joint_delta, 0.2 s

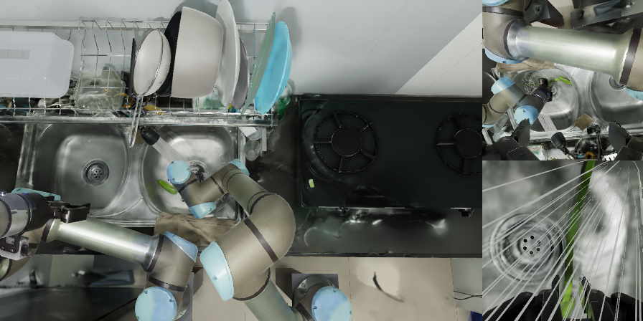R joints 126 -48 106 -150 -87 -60, 395 226 -110, -1 6 -100, -99 -13 0, 25. L joints -18 -160 75 -12 -75 -95, 265 411 458, 22 -17 -96, 21 97 -13, 87. Camera 179 29 1295, 23 -1 -97, 1 -100 2

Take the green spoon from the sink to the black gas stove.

R512547478493471507499
